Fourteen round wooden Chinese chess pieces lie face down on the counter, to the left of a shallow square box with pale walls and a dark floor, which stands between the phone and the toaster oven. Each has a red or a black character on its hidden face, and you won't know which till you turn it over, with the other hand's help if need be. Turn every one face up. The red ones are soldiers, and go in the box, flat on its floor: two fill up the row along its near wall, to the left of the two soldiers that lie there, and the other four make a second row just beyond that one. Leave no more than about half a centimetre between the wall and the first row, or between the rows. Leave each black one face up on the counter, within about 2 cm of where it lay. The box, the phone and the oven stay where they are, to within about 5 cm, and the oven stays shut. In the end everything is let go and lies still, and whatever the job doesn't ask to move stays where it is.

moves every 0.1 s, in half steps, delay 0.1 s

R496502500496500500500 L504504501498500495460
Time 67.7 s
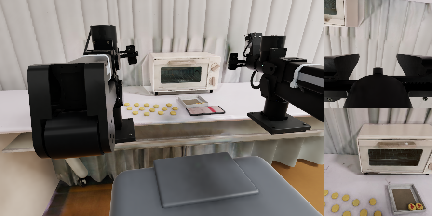C523 R581530444490507599401502489083 L460524427485508599402510484084

R489504500490502503500 L506508502493500489460
R467510498469504508460 L517530511478500468469
R450512497453508512460 L530550517462500448488
R431522496429516519460 L542572524444494426500
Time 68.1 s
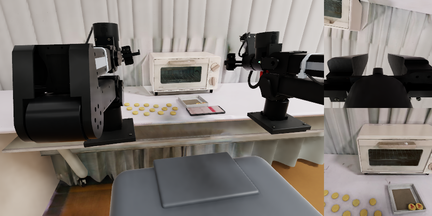C523 R575533444488521597401498488060 L463528429489519598403521485042

R420534496413520521472 L551584529434484414500
R412540495406522523485 L555590531427470414500
R407546491403522526495 L557590530423460420500
R400548487400518527500 L555590529420448434500
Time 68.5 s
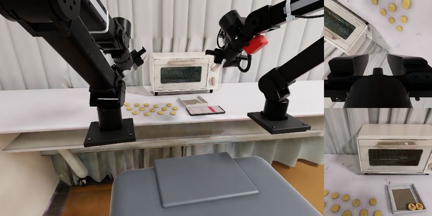C523 R559539445491569572401484503023 L473543435502563578426553459041

R399546484399516527500 L558592528418442444500
R403544481400516523500 L557594525416434461500
R405542480401514521500 L556596523414430473500
R424532481417512516500 L548586515425434489500
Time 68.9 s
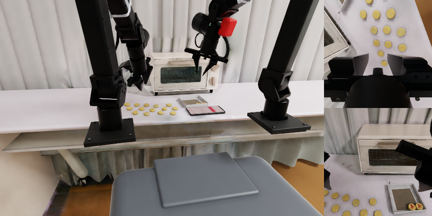C523 R539548444482596519406477525023 L484561444507593536465536414041

R443524481436510513500 L540578506432440500500
R470512483461506507500 L523554496453458506500
R490506488480502501500 L507534488468472507500
R500500494492500499500 L497516484483486506500
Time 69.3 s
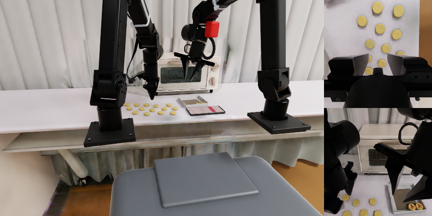C523 R529552442473595487410480538023 L491574449504600504495504400041

L495512485490494505500
R503502497 L494510487492498504500
R501502496 L492508488494498504500
R501502496 L492508488494498504500
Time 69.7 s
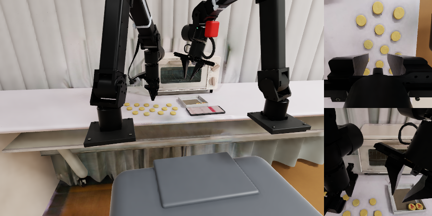C523 R529552442472595485410480538023 L492574448503600500499500400041

R503502497 L492508488494498504500
L493506491
L496504494
L497502497
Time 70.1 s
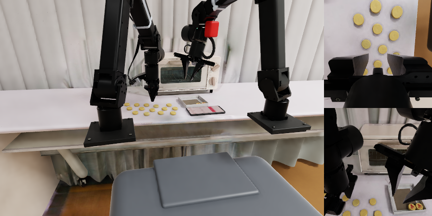C523 R529553442473595484410481539023 L491575447502600498500498400041

hold
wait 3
L500504500
L501508498
L501512496
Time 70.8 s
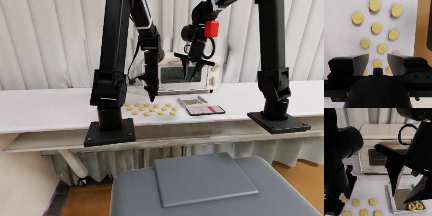C523 R529553442473595484410481538023 L491576447501600497500497400041

L501512498
L503514499
L502514501
L503514499
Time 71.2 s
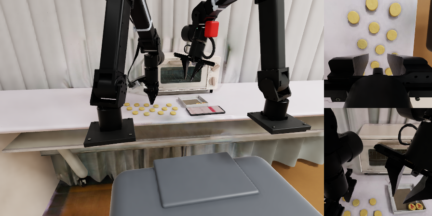C523 R529553442473595484410481538023 L490578445501600497500497400041

L504510501
L504510501
L502512501
L503514499
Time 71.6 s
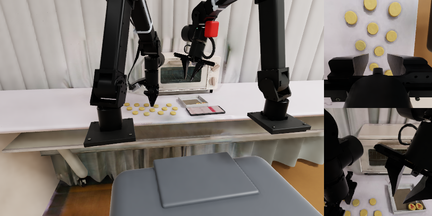C523 R529553442473595484410481538023 L491581445501600497500497400041

L503514499
L503514499
L502510501
L504510501
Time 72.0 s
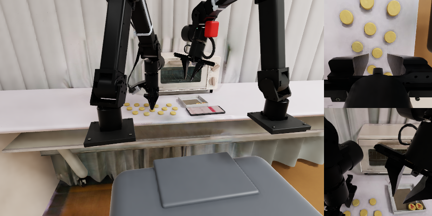C523 R529553442473595484410481538023 L491584444501600497500497400041

L504510501
L504510501
L501508503
L501510503
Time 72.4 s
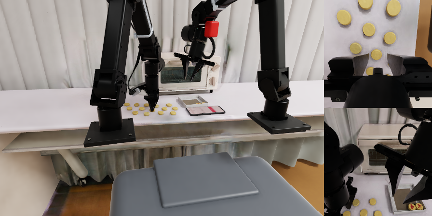C523 R529553442473595484410481538023 L491585443501600497500497400041

L501514503
L502514505
L502512505
L501510503
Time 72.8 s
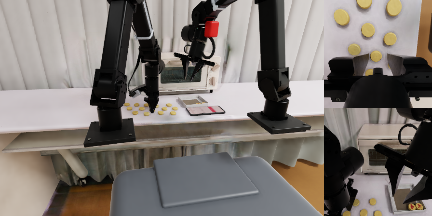C523 R529553442473595484410481538023 L491587443501600497500497400040

L500500500
L500500500500500500500
hold
hold
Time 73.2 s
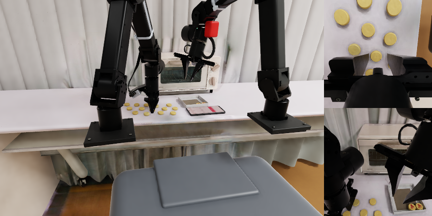C523 R529553442473595484410481538023 L491587443501600497500497400040

hold
hold
L501502503
L500500504
L500500504
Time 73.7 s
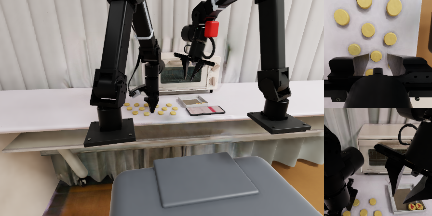C523 R529553442473595484410481538023 L491587443501600497500497400040

L500500506503502499500
L500500504503502499481
L502500505503502499481
L502500501501500498488
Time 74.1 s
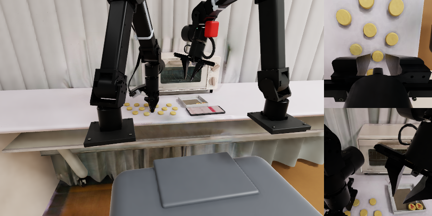C523 R529553442473595484410481538023 L491587444501600498500498400029

hold
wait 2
L502494501499500497506
L502486501
L506464500495504496490
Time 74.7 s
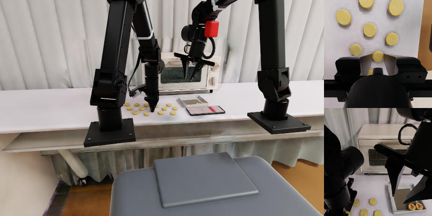C523 R529553442473595484410481538023 L491587444501600497500497400025

L509444499491508495490
L523440496472518477490
L536446490455528460490
L552450481439534435490
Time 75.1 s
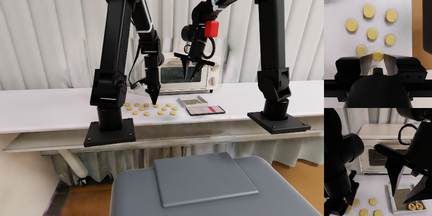C523 R529553442473595484410481538023 L494578446511599488492488401025

R498500499 L564450472431536417490
R492498499 L571446471438522402490
R485496499 L571440469446508397490
R474492495 L572438478461486398490
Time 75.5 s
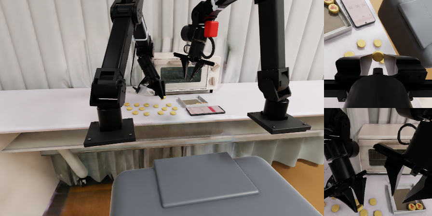C523 R528552442473595484410481538023 L506572443551570450463465414025

R468490495 L571438486471470404490
R469492493 L557446495484466428490
R474494495 L544456501492466448490
R486498497 L525470503496478471490
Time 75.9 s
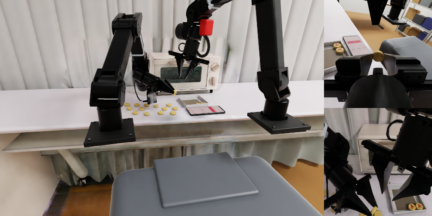C523 R522551441473595484409480538023 L518564440584525453459473413025

R494500498 L513480505497488486490
L505488504498496495490
L503490503
L504490501494498498490
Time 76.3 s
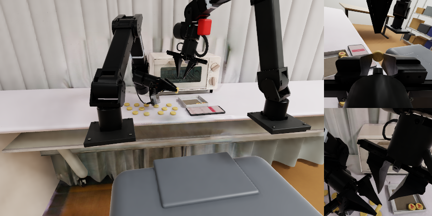C523 R521550441473595484410481538023 L520562440589517458462477410025

L504490501494498500490
L502494501
hold
hold
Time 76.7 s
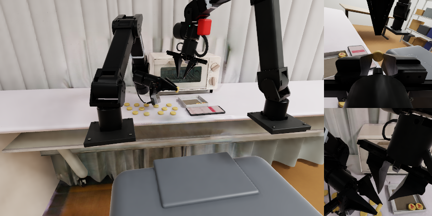C523 R521550441473595484410481538023 L520561440589516458463476410025

hold
hold
hold
R502498501501498503500 L500498500497498501490
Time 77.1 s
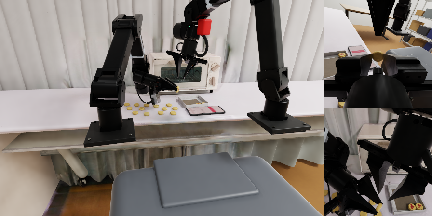C523 R521550441473595484410481538023 L520561441589516458463475410024

R502498501504496506500 L499498502495498502490
R505494504515484523500 L495492507482492508490
R504488508527474538500 L492488510472488513490
R501484513543460552517 L489484513457482518490
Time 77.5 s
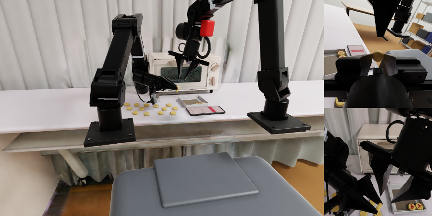C523 R523551440468594487409474533023 L520560441590516459466467412024

R498484516554452561517 L488482515449478524490
R492482521567446561509 L487480517442476525490
R486480520574444559500 L487480517440476523490
R482480521584444556500 L486482516439476522490
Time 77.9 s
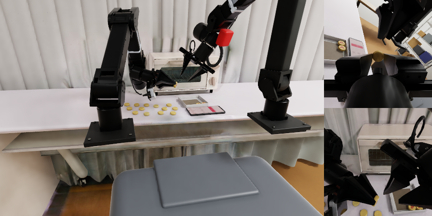C523 R524550441440580501420440496039 L517557443593517466484437424024

R480480520589446554500 L486482516437476521490
R477478521597448549500 L486480516437474520490
R475476521603450544500 L486480516435474519490
R469480521609452540500 L487482517436474517490
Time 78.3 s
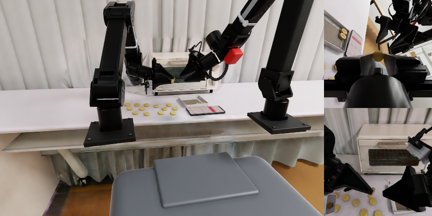C523 R522551444417555513449436442039 L514554445595517474503412453025

R468482518611456539500 L487482517437474515490
R471480515603464532500 L488484515445478512490
R477476511593470526500 L489486513452480510490
R483476505564480517500 L493492508468488507490
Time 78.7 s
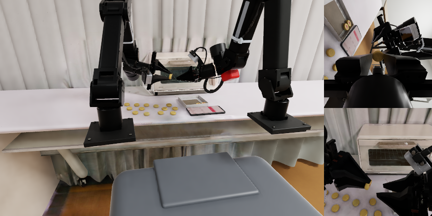C523 R517551447405528516477476406039 L511551446597518482516402489025

R490480498538486512500 L496494505482492504490
R495484496521492508500 L499498502493496502490
R498490495511494504500
R500490496508496503500
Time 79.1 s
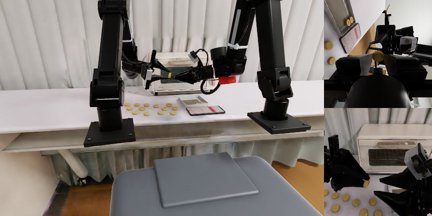C523 R515549448403520515484495401039 L511550447597519484519402501025

R500492494504496501500
R500492494
R500492496
R500494496
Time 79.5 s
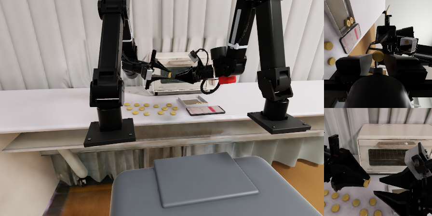C523 R515549447403520514485496401039 L511550447597519484519402501025

R501496498
hold
hold
hold
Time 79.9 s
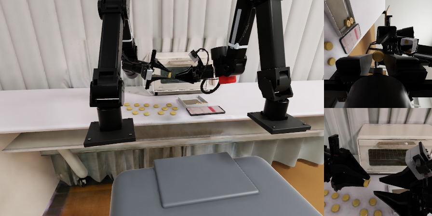C523 R515548447403519513486497401039 L511550447597519485519402501025

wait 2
R494500500
R489498502
R472496507
R460494511
R465498508 L500500500500500500507
R478504507
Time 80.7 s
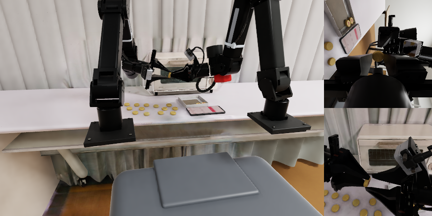C523 R510546447402518513487499401039 L511550447597519485519402501025

R492506505
R497506503
R499506504498502499482
R499506504498502499481
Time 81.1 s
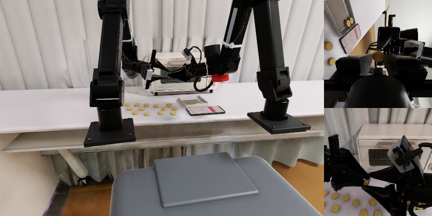C523 R508546448403518513486499401035 L511550447597519485519402501025

R499506502498502499490
R499504502
hold
hold
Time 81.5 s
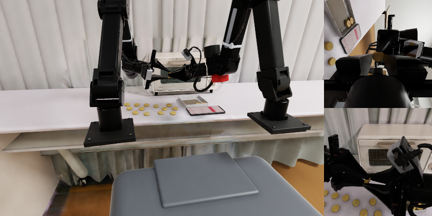C523 R508547448403518513486498401024 L510550447597519485519402501025

R499502502498502499506 L500500500500500500515
L500500500498500499515
L500500500498500499510
hold
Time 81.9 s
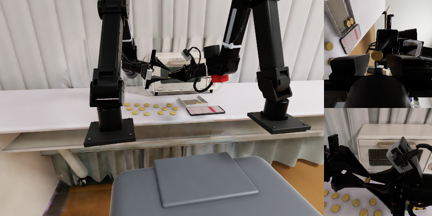C523 R508547449403519515485497401024 L510550447597518485519402501038

hold
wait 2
R503500497 L494500500
R508502496 L489498502
R518506498507500498490 L478502501505506504500
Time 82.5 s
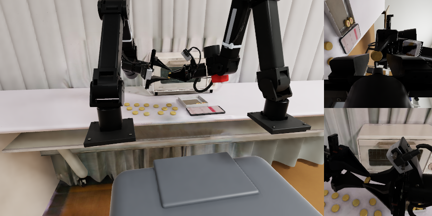C523 R508547448403519514485497401024 L510549447597518485518402501039

R528510500513502494490 L474506497512512509500
R530518507533504480490 L478524483527532520500
R528526510550506467490 L486538475542548530500
R530540517565502451490 L486554474555562542500
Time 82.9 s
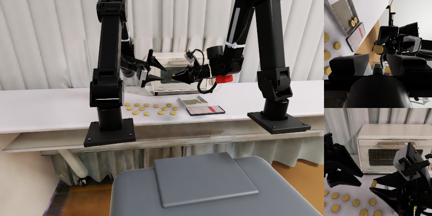C523 R512550448405524518484510402024 L506551447593527477525404487039

R534548519572498439490 L485564477564570547500
R534550519574488427490 L477568492569572549500
R534550519573482423490 L471568502571570550500
R536552518569470417490 L466568517571568550500
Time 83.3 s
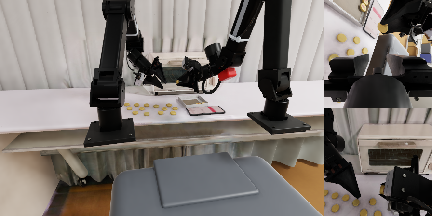C523 R517558451418548530501554416024 L503562444566563459533427441039

R538552518564462413490 L464568529571566552500
R536548518559450409490 L464566540570564553500
R537548516554444407490 L465564549570560553500
R538550514546434404490 L470560553562548546500
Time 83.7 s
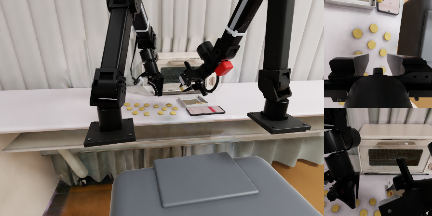C523 R523567454443573537553567449024 L499573448526592472517466407039

R541554511540428402490 L474558552552538538500
R539550510531422405490 L482542542536522524500
R537546509524420406490 L488528534525512513500
R531534507514436426490 L493514525514504507500
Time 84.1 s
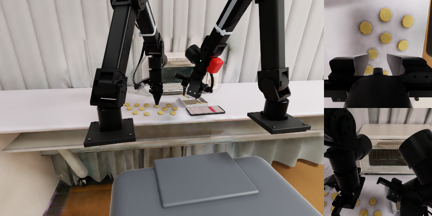C523 R529577456475589537596528498024 L496582453504600492501492400039

R526524503507452445490 L495506519509502505500
R517512500502474471490 L496500516507502505500
R511506498499488485490 L495500513507502505500
R507504498498496493490 L495500513507502505500
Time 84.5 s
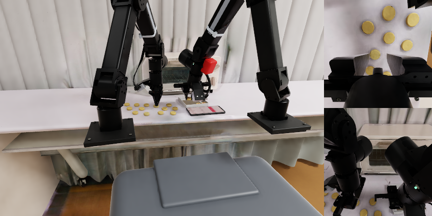C523 R532580458490592538597500524024 L495584454503600494500494400039

R505502498 L495500513507502505500
R505502498 L497500509
R505502498 L498500506
R504502500
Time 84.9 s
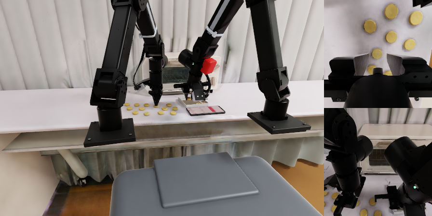C523 R532581457491592537597499525024 L495584455501600497500497400039

hold
hold
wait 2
R500504500 L500508500
R500508500 L499516502
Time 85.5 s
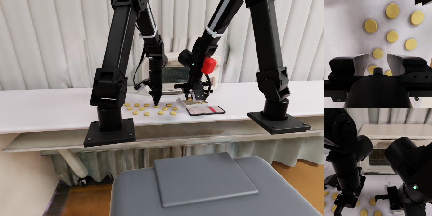C523 R533581457492593537597498526024 L495584455501600497499497400039

R499520502 L501522503
R499530502 L500522500
R501526503502500501507 L500514500
R499516502 L500506500
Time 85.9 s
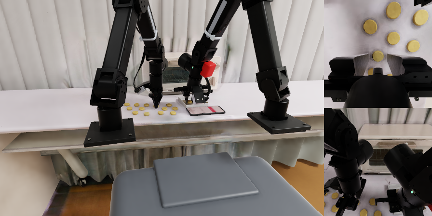C523 R533585457493593536597497526024 L495587455501600497499497400039

R499506502501500503514 L500504500500500500482
R500502500501500503508 L498504499500500500482
L498504499500500500489
L499504497
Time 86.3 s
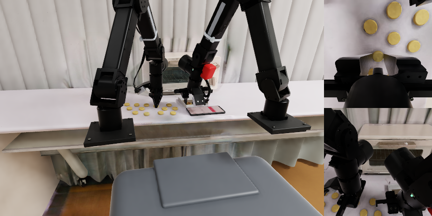C523 R533586457493593537597497525033 L495587456501600498499498400025

L499504497
L499504497
L498504499498498499506
R497498508 L498502499
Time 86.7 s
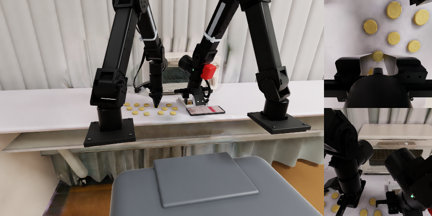C523 R533586457492593537597498525032 L495587456501600498499498400025

R494498515
R492498527 L501490498500500500490
R491502531 L501476498
R497504520 L500460500
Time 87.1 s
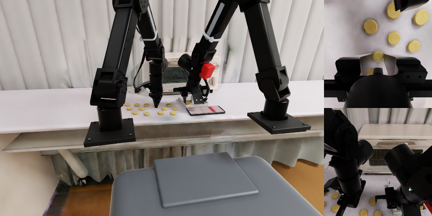C523 R532586462491592539597499525032 L495587455501600497499498400025

R500504506 L499444502
R501504498497500497483 L501456503
R500502500499500497483 L501474498
R502504494498500499491 L501488498
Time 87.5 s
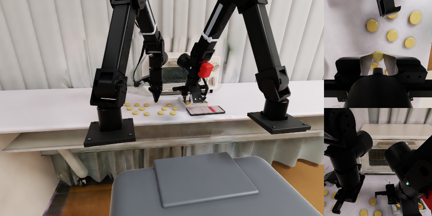C523 R531586464491592538597498525021 L495580456501600498499498400025

R502504488 L500490500
R502504484 L501490503
R495500483 L501490503
R492498480 L501490503
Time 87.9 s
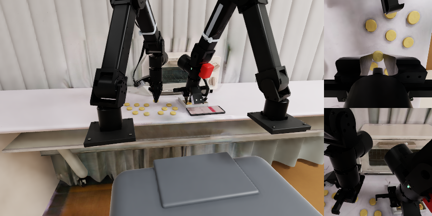C523 R532587461492593537597498526016 L495580455501600497499497400025

R492498476 L501492503
R495498479 L500496500
R497498484
R498498493 L505496493495504496490
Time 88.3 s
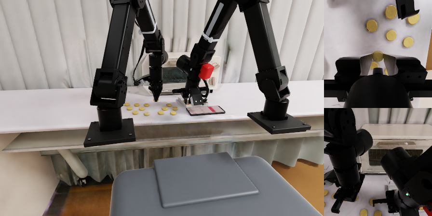C523 R531586457492593536596498526016 L495579456501600498499498400025

L507494486488506491490
L518488464475516480490
R500496500 L527484444464522470490
R499478502 L535482430456526458490
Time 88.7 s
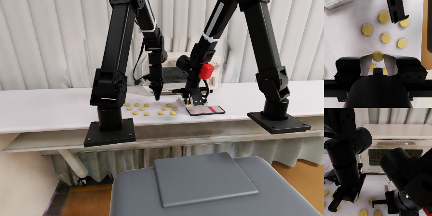C523 R531586457492593537597498526016 L497577452508599489493489401025

R499462504 L540478425452528450490
R496450499496504500500 L543474430454524445490
R496448494492506504500 L543472435458518442490
R489440472474520512507 L545470446463510439490
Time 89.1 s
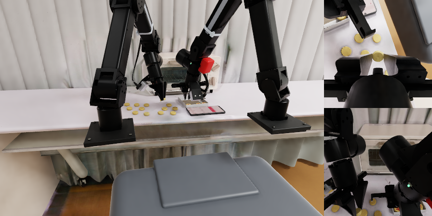C523 R530579458491592537597499525016 L505574440532586460472468410025

R479434454458532521507 L546468457468504437490
R472418436440550525500 L544466474472498436490
R469408422427562524500 L543466486474492437490
R473414424427560518500 L540464502478484439490
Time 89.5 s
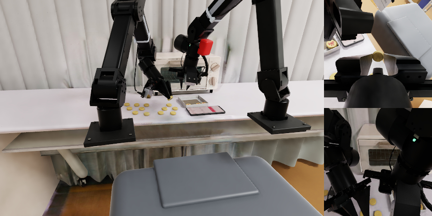C523 R524564451484597516599516501022 L513569433559559445457465417025

R479426428432556511500 L538464514482476438490
R490456452453538506500 L528466527486470446490
R495478466470524502500 L523466536488468451490
R498492482485510499500 L516472532492476465490
